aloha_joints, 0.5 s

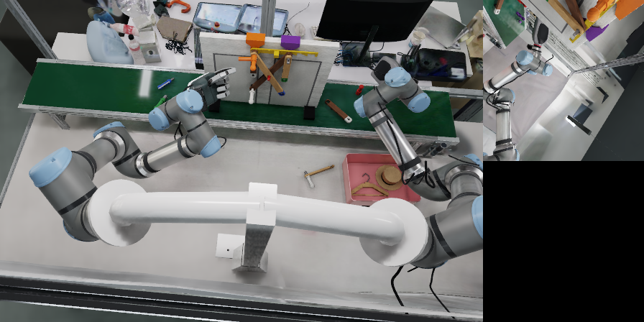R joints 76 -51 85 136 -102 218, 839 -586 297, 19 -32 -93, 87 49 1, 44, tips -34 100 204, -33 159 204, -24 122 123, -46 121 109, -64 115 91. L joints -52 -144 -119 84 90 -30, 636 112 551, 56 -66 50, 63 -5 -77, 31, tips 40 107 196, 36 153 198, 26 121 119, 47 120 105, 66 113 87. Camera -203 24 1623, 40 3 -92, 8 -100 0
[-0.905, -2.520, -2.080, 1.464, 1.565, -0.518, 0.32, 0.040, 0.107, 0.196, 0.036, 0.153, 0.198, 0.026, 0.121, 0.119, 0.047, 0.120, 0.105, 0.066, 0.113, 0.087, 1.319, -0.885, 1.491, 2.369, -1.789, 3.799, 0.46, -0.034, 0.100, 0.204, -0.033, 0.159, 0.204, -0.024, 0.122, 0.123, -0.046, 0.121, 0.109, -0.064, 0.115, 0.091]

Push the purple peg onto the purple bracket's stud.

[-0.905, -2.520, -2.080, 1.464, 1.565, -0.518, 0.39, 0.040, 0.108, 0.196, 0.036, 0.153, 0.198, 0.026, 0.121, 0.119, 0.047, 0.120, 0.105, 0.066, 0.113, 0.087, 1.248, -1.003, 1.601, 2.369, -1.712, 3.806, 0.54, -0.034, 0.100, 0.203, -0.033, 0.159, 0.204, -0.024, 0.122, 0.123, -0.046, 0.121, 0.109, -0.064, 0.115, 0.091]
